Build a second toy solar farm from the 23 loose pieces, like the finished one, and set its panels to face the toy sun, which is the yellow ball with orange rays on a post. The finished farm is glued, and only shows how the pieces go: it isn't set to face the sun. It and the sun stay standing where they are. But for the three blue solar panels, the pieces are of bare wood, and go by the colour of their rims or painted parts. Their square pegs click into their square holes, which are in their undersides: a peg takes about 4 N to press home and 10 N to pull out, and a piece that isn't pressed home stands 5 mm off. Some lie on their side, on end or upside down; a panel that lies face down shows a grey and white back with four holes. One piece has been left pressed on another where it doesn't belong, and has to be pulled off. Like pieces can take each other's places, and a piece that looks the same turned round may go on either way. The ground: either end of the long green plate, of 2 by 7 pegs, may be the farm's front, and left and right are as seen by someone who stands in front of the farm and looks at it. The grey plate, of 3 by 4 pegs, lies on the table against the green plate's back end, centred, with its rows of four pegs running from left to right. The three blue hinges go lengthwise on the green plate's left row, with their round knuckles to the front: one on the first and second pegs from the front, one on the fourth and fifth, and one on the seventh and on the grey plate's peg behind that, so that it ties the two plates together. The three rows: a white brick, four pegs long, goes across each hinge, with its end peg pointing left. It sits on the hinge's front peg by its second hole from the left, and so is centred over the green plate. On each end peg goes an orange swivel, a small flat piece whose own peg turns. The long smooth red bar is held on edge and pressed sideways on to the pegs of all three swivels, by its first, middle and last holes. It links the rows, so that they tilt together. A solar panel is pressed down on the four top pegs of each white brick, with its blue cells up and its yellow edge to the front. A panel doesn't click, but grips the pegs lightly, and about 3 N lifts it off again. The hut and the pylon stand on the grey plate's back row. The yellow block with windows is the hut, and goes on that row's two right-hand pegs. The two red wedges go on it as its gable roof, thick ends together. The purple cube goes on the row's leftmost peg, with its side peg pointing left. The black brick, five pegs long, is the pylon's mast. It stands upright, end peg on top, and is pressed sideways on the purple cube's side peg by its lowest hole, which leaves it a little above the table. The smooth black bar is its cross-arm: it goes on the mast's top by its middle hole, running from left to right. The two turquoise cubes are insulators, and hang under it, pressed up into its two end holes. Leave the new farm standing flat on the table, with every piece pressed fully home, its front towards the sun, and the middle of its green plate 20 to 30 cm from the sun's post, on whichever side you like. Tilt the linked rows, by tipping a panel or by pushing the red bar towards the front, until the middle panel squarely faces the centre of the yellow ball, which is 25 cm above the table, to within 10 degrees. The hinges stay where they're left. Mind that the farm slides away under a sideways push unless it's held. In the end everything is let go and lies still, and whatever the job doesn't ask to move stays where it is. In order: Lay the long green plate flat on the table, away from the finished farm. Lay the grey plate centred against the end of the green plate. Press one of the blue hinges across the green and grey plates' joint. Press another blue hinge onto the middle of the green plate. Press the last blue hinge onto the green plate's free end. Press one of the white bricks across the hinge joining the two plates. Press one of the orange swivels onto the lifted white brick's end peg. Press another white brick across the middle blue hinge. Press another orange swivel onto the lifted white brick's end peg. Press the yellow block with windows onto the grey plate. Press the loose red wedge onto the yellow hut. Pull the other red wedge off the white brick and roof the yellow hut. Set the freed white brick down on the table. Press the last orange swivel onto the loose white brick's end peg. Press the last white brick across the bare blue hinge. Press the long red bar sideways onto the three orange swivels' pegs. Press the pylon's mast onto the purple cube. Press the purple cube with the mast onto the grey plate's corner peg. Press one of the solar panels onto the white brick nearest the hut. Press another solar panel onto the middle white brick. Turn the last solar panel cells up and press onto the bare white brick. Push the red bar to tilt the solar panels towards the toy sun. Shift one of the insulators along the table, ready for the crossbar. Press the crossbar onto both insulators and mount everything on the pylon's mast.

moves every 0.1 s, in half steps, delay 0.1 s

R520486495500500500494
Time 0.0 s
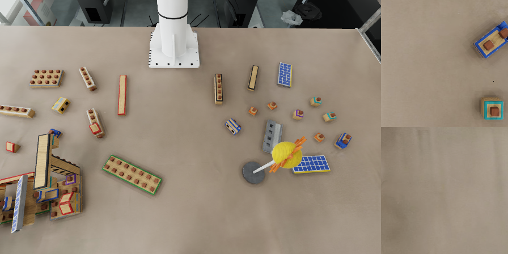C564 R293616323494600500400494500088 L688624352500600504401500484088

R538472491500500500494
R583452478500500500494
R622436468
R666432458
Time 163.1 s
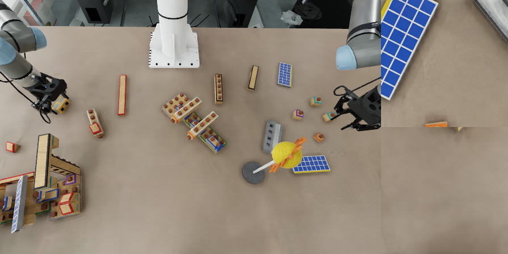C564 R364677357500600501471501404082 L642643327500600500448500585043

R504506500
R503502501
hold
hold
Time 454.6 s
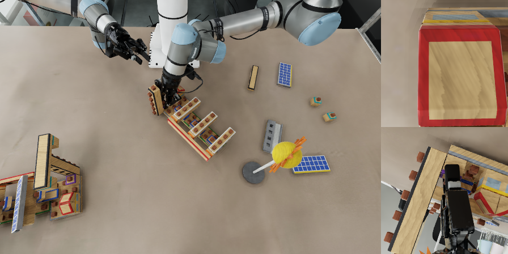C564 R460634387575522438555532577043 L476668357473593474570500429032

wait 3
L500506500
L500512500
L500512500
L500512500
L500508500498500501514
L501506502498500501511
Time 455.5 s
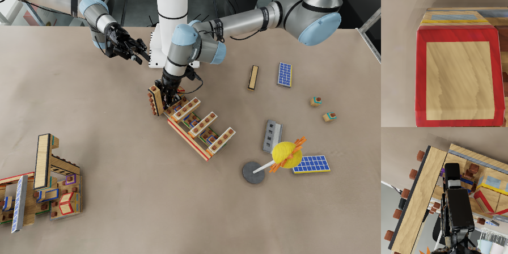C564 R460634387575522438555532577043 L476669356473593474570500429032

L499504503498500501511
L499502503500500500511
L506482508500500500508
L513462514
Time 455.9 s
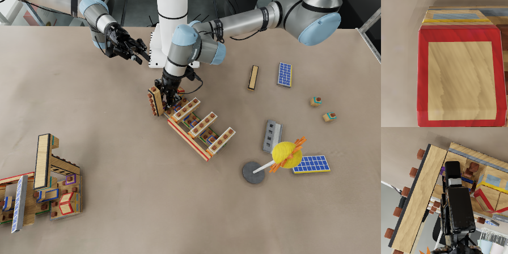C564 R460634387575522438555532577043 L476669356472592473570500429042

L521436517
L527414516
L555402498495500498500
L580392477489500496500
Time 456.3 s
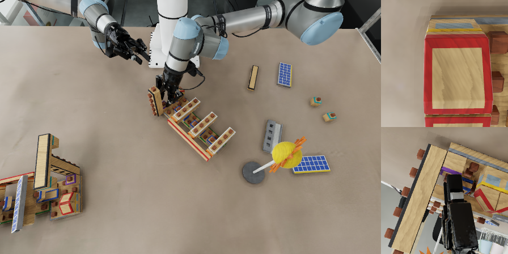C564 R460634387575522438555532577043 L478663358472592473570500429042

L624400454482502495500
L658412436477502493500
L687434428474502492500
L708452425472502491500
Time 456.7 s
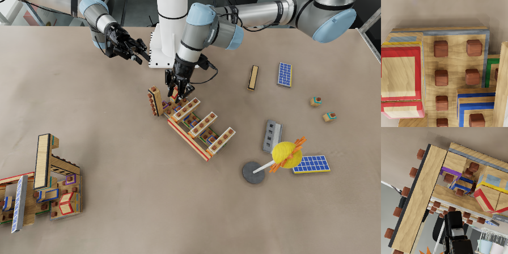C564 R460634387575522438555532577043 L490652354474591468570494428042

L719470429472502491500
L727484432472502491500
L731496441472502491500
L732506447473502491500
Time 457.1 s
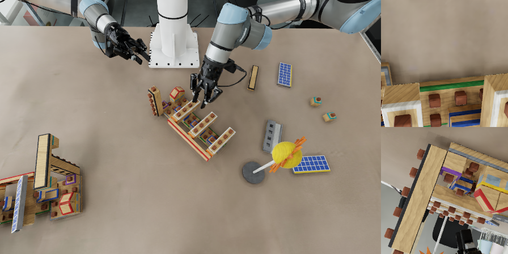C564 R460634387575522438555532577043 L516649346477587457569484429042

L726514459473502491500
L719520467476502491500
L698522479479502492500
L677524486483502493500
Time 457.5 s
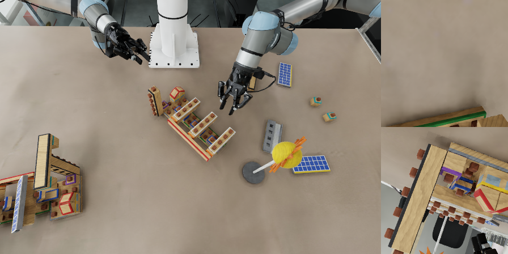C564 R460634387575522438555532577043 L543651340479583448567474431042

L655524481490504489540
L636522473495506485540
L641520448504516471540
L650520424512522461540
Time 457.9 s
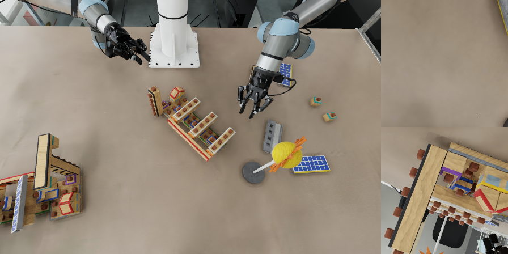C564 R460634387575522438555532577043 L562654338482581444565467431049

L666518403523532451528
L681518387533538444513
L690516378540542445500
L695514374547544449500
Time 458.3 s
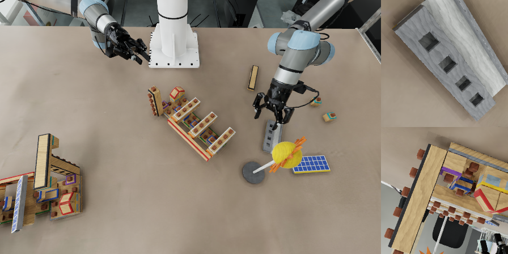C564 R460634387575522438555532577043 L581657328492588452549462422083

L695514374553542457500
L693514375555542467500
L677514383554538479500
L663514391552536488500
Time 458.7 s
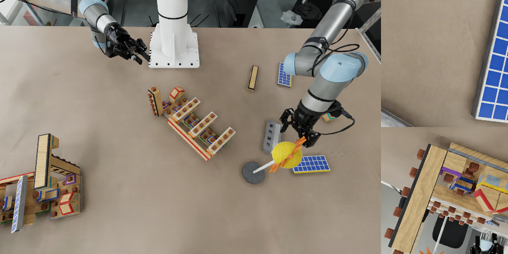C564 R460634387575522438555532577043 L604660313504596472526472408084

L638516408546530498500
L616516423540526505500
L585518442531520510500
L562520457526516512500
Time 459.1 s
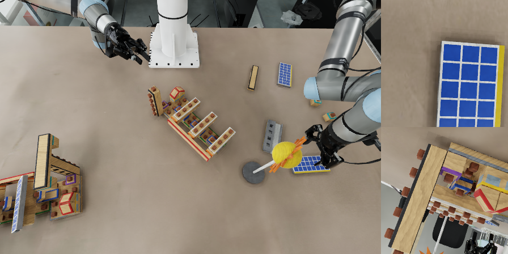C564 R460634387575522438555532577043 L622663301504599491513490401084

L538514473516510510500
L521508483510506506500
L510502489504504505500
L504498494
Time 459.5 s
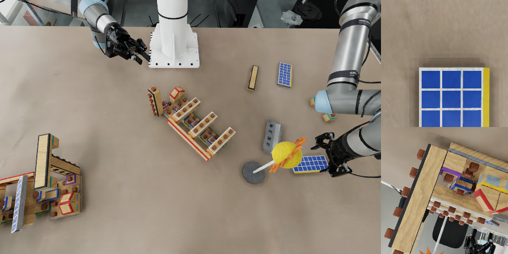C564 R460634387575522438555532577043 L628665298500600499508499400084

L502496495
L500494496
L500494496
L499496498
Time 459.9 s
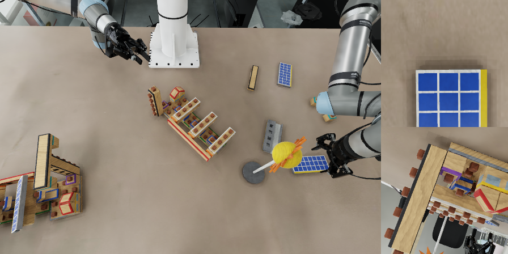C564 R460634387575522438555532577043 L628665297499600500507500400084

hold
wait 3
L498522501
L497542499
L497564499
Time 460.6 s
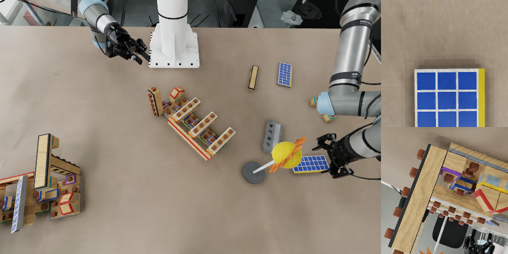C564 R460634387575522438555532577043 L628665297499600500507500400084

L496580500
L496576500
L498568501
L498548501
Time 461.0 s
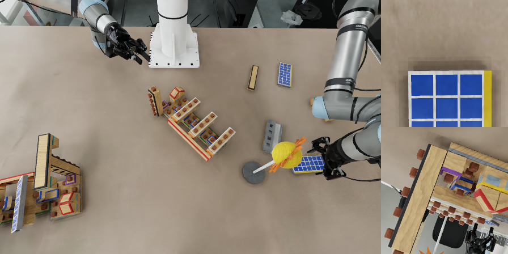C564 R460634387575522438555532577043 L628673296499600500507500400084

L498532501
L498518501
L498510501
L498508501
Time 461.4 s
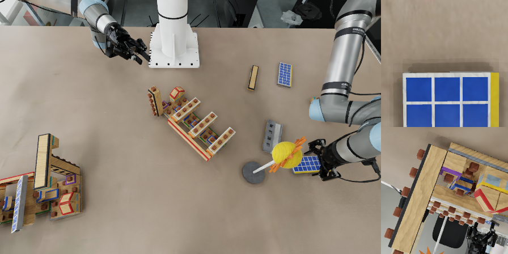C564 R460634387575522438555532577043 L628677296499600500507500400084

L498506501
hold
hold
L500498500502500499460
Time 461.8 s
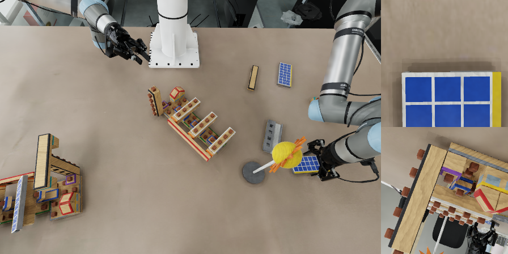C564 R460634387575522438555532577043 L628678296499600500507500400084

L500496500502500499460
L500496500502500499460
hold
L500496500500500500460
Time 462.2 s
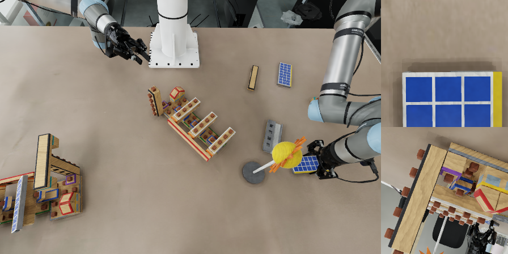C564 R460634387575522438555532577043 L628678297500600500507500400068

L499496498498500501460
L499498498498500501460
L502498499498500501460
hold
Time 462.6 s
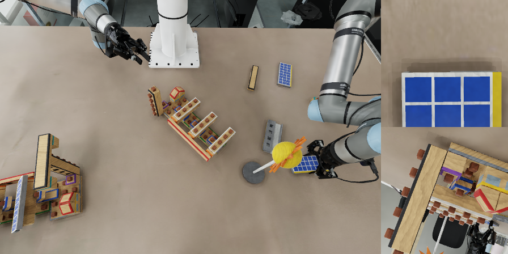C564 R460634387575522438555532577043 L627678297500600500507500400067

hold
hold
hold
hold
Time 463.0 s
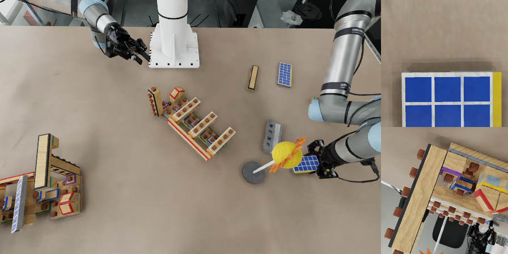C564 R460634387575522438555532577043 L628678297499600500507500400067

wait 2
L500480500
L500460500
L499446507502496499490
L498440514
L472442540500488500490
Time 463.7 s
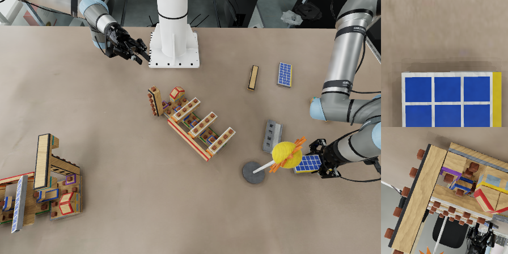C564 R460634387575522438555532577043 L628674297500600500507500400067

L448446563500482500490
L406448591500476500490
L371452615500472500490
L342454629500470500490
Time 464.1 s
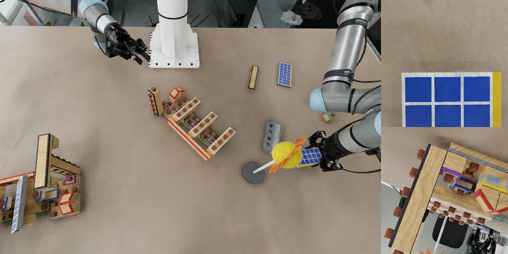C564 R460634387575522438555532577043 L623667303500600500514500401067

L324454637500468500490
L312456640500468500490
L306458641501468502490
L301460639501468502490
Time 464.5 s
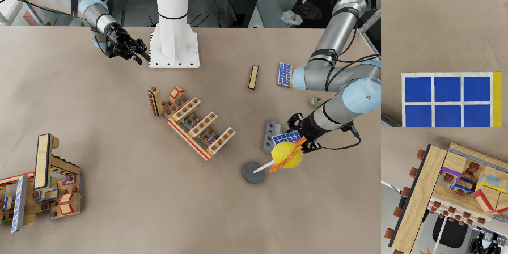C564 R460634387575522438555532577043 L603662318500600499527499404067

L301462639501468502490
L297464637501468502490
L297466637500470500490
L295468633502470499490
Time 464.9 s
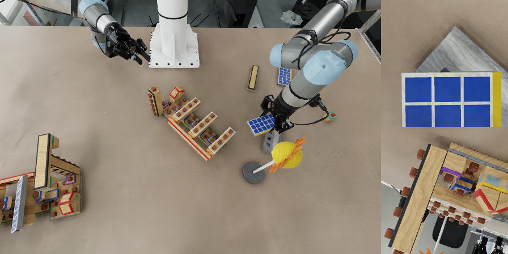C564 R460634387575522438555532577043 L579657334499600499539500408067

L292468630500470500490
L289468625500468500490
L287470619501468502490
L280472605501468502490
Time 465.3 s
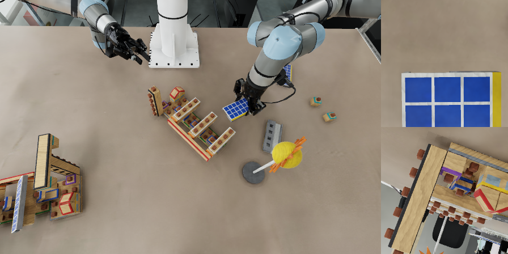C564 R460634387575522438555532577043 L554654349500600499551500414067

L274476592501468502490
L273480557501470502490
L274484528500472500490
L300492489500476500490
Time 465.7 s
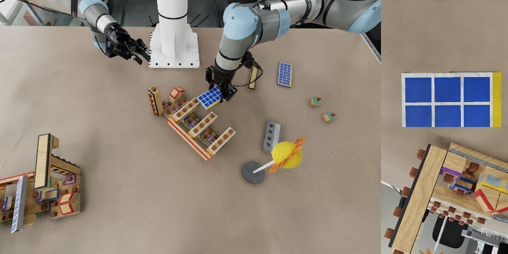C564 R460634387575522438555532577043 L528651359499600499562500421067

L323498458502480499490
L361502445502484499490
L390506437502488499490
L428516452500494500490
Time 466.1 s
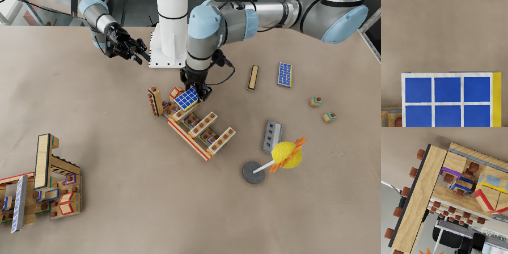C564 R460634387575522438555532577043 L506650356499600499569500427067

L457524465
L475522481
L487516491
L493510494
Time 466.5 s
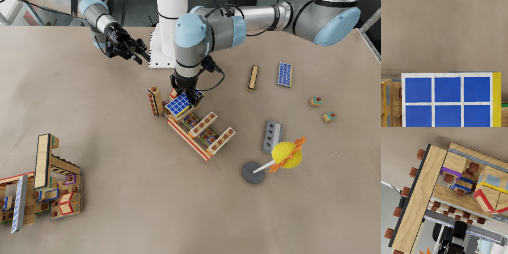C564 R460634387575522438555532577043 L500653351499600499570500429067

L496506500
L496504502
L496502502
L496500502
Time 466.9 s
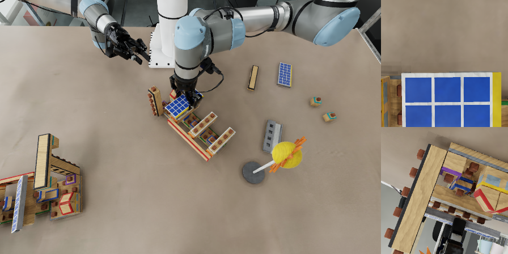C564 R460634387575522438555532577043 L499653351499600499570500429067

L496500502
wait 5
L504504503
L506506504
L507508506
L509508505
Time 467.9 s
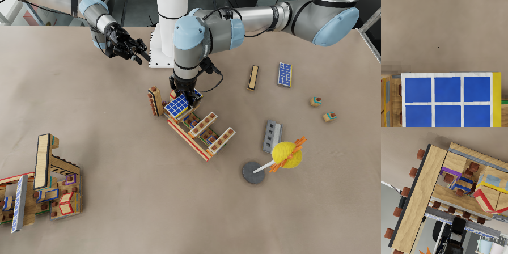C564 R460634387575522438555532577043 L499654351499600499570500429067

L506506504
L505506502
L503504501
hold
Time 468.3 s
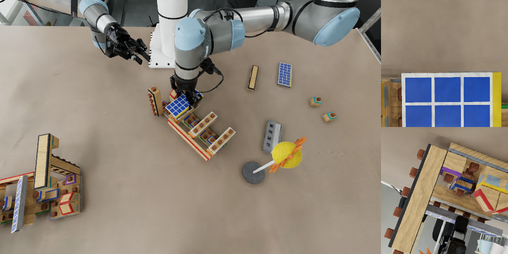C564 R460634387575522438555532577043 L500655352499600499570500429067

hold
L502504499
L502506499
L502506499
L502508499
L502508499
L503508501
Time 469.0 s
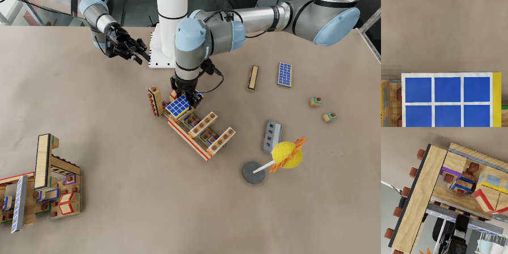C564 R460634387575522438555532577043 L500655352499600499570500429067

L503506501
L503506501
L503508501
L503508501
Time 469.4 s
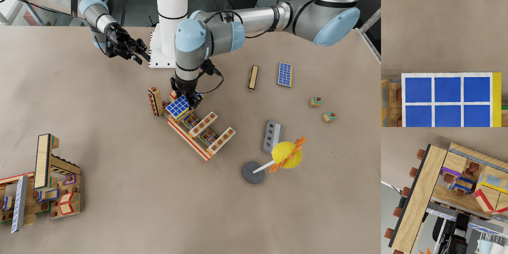C564 R460634387575522438555532577043 L500656351499600499570500429067

L502510499
L500512500
L500512500
L500510500
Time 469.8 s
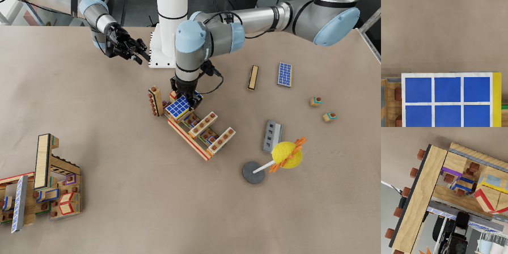C564 R460634387575522438555532577043 L500657351499600499570500429067

L500506500
L500506500
hold
hold
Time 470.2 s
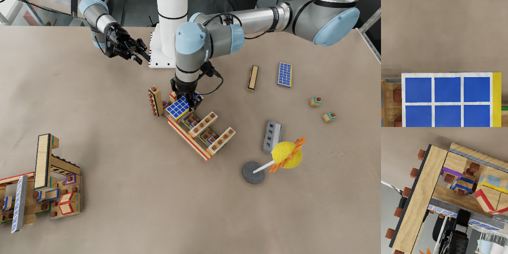C564 R460634387575522438555532577043 L500658351499600499570500429067

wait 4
L501502502
hold
L503504501
L504504503
L504506503
L504506503
L504504503
L504504503
L504504503
L504504503
L504504503
L504504503
L504504503
L504504503502500499514
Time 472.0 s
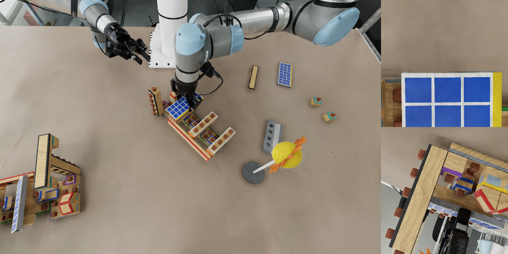C564 R460634387575522438555532577043 L500658351499600499570500429067

L504504503502500499511
L504504503502500499511
L505504502502500499511
L504480503500500500508
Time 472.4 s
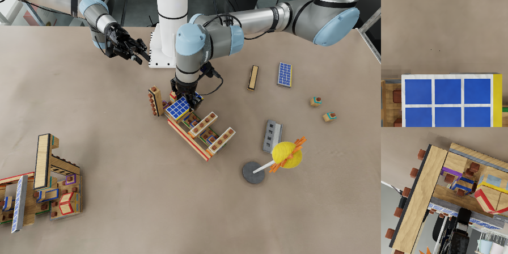C564 R460634387575522438555532577043 L500659352499600499570500429073

L503454501
L503436501500502500507
L504422498500506500507
L529432510499528498507
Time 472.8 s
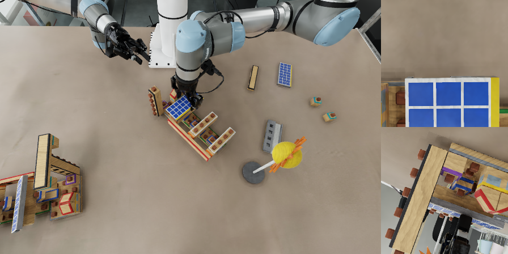C564 R460634387575522438555532577043 L501655352500600500570500428077

L553444523497552499507
L604464550497580499500
L649482571497600499500
L684494588497612499500
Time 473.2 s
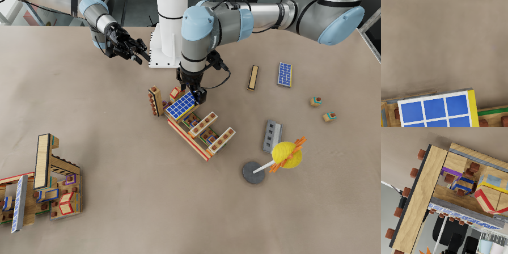C564 R460634387575522438555532577043 L506649355500600499556500417085

L704502598499618498500
L714506606499620498500
L718510609499620498500
L721512610499618498500
